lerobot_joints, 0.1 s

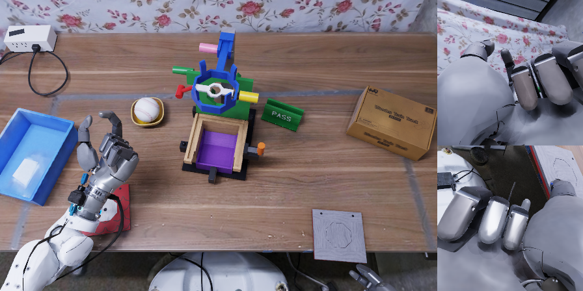R joints -120 -28 29 -120 85 -36 -8, 238 -330 0, 75 65 -11, 15 -1 99, 40, tips -50 -135 236, -47 -186 236, -19 -143 134, -1 -140 129, 18 -149 122. L joints 61 43 23 -87 -135 26 -36, 538 243 265, 43 10 90, 41 -91 -10, 13, tips -55 153 223, -54 174 223, -29 149 127, -8 150 123, 8 157 114. Camera 149 -4 863, 46 -1 -89, -4 -100 -1
{"right_j1.pos": -119.8, "right_j2.pos": -27.9, "right_j3.pos": 29.3, "right_j4.pos": -120.2, "right_j5.pos": 85.4, "right_j6.pos": -36.4, "right_j7.pos": -7.9, "right_grip.pos": 42, "right_thumb_x.pos": -49.6, "right_thumb_y.pos": -135.4, "right_thumb_z.pos": 235.9, "right_index_x.pos": -47.2, "right_index_y.pos": -186.2, "right_index_z.pos": 236.2, "right_middle_x.pos": -18.9, "right_middle_y.pos": -142.6, "right_middle_z.pos": 133.7, "right_ring_x.pos": -1.1, "right_ring_y.pos": -140.2, "right_ring_z.pos": 128.7, "right_little_x.pos": 18.4, "right_little_y.pos": -148.8, "right_little_z.pos": 122.4, "left_j1.pos": 61.2, "left_j2.pos": 43.3, "left_j3.pos": 22.8, "left_j4.pos": -87.2, "left_j5.pos": -135.3, "left_j6.pos": 26.5, "left_j7.pos": -36.3, "left_grip.pos": 14, "left_thumb_x.pos": -54.7, "left_thumb_y.pos": 153.2, "left_thumb_z.pos": 222.7, "left_index_x.pos": -53.5, "left_index_y.pos": 173.6, "left_index_z.pos": 222.9, "left_middle_x.pos": -29.0, "left_middle_y.pos": 149.2, "left_middle_z.pos": 126.9, "left_ring_x.pos": -8.3, "left_ring_y.pos": 150.1, "left_ring_z.pos": 122.8, "left_little_x.pos": 8.4, "left_little_y.pos": 157.3, "left_little_z.pos": 113.6}

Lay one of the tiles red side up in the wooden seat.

{"right_j1.pos": -118.4, "right_j2.pos": -28.0, "right_j3.pos": 29.3, "right_j4.pos": -120.4, "right_j5.pos": 87.6, "right_j6.pos": -37.2, "right_j7.pos": -10.5, "right_grip.pos": 45, "right_thumb_x.pos": -49.5, "right_thumb_y.pos": -135.7, "right_thumb_z.pos": 235.9, "right_index_x.pos": -47.0, "right_index_y.pos": -185.7, "right_index_z.pos": 236.1, "right_middle_x.pos": -18.9, "right_middle_y.pos": -142.6, "right_middle_z.pos": 133.7, "right_ring_x.pos": -1.1, "right_ring_y.pos": -140.2, "right_ring_z.pos": 128.7, "right_little_x.pos": 18.4, "right_little_y.pos": -148.9, "right_little_z.pos": 122.4, "left_j1.pos": 61.2, "left_j2.pos": 43.3, "left_j3.pos": 22.8, "left_j4.pos": -87.2, "left_j5.pos": -135.3, "left_j6.pos": 26.5, "left_j7.pos": -36.3, "left_grip.pos": 16, "left_thumb_x.pos": -54.3, "left_thumb_y.pos": 154.0, "left_thumb_z.pos": 222.3, "left_index_x.pos": -53.2, "left_index_y.pos": 172.8, "left_index_z.pos": 222.5, "left_middle_x.pos": -29.0, "left_middle_y.pos": 149.2, "left_middle_z.pos": 126.9, "left_ring_x.pos": -8.3, "left_ring_y.pos": 150.1, "left_ring_z.pos": 122.8, "left_little_x.pos": 8.4, "left_little_y.pos": 157.3, "left_little_z.pos": 113.6}
